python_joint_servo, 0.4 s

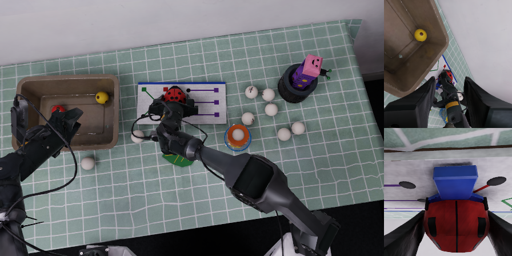R joints 50 135 -96 -59 45 -82, 445 17 36, 70 -12 -70, 15 99 -1, 70. L joints 21 81 -52 -64 49 5, 367 267 227, 65 -46 -60, 44 -41 80, 39. Camera 123 6 1002, 22 -3 -97, -14 -99 0
right.servo_j([0.874, 2.361, -1.673, -1.033, 0.786, -1.438])
right.gripper.move(0.070)
left.servo_j([0.360, 1.417, -0.911, -1.109, 0.859, 0.093])
left.gripper.move(0.039)

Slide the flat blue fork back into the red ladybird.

right.servo_j([0.851, 2.448, -1.849, -0.962, 0.808, -1.555])
right.gripper.move(0.059)
left.gripper.move(0.040)
